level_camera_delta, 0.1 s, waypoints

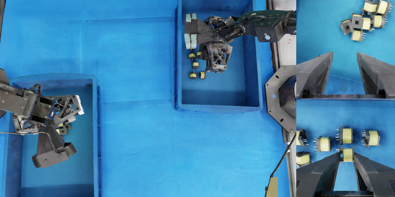R 190 763 299, -29 96 0, 1 0 100, 15. L -202 714 95, 3 100 0, -94 3 -34, 29. Camera 802, 4 98 21, 100 -4 0

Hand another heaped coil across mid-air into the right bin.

R505510499500500498485 L488514496500501503501
